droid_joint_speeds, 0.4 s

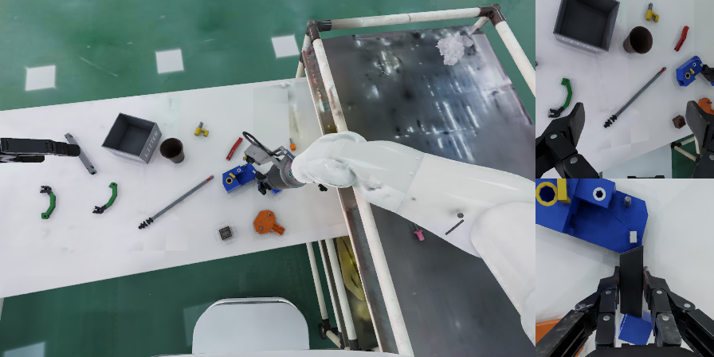R joints 75 -73 -80 72 -137 -53 99, 393 -33 32, 23 26 -94, 76 -65 1, 23. L joints -72 6 45 -79 67 68 -78, 357 384 304, 33 -36 -87, -2 -93 38, 97. Camera 138 0 809, 32 -6 -95, -2 -100 5

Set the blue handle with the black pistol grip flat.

[-0.01, -0.06, -0.01, -0.14, 0.02, 0.04, -0.05, 1.00, 0.00, 0.00, 0.00, 0.00, 0.00, 0.00, 0.00, 0.00]
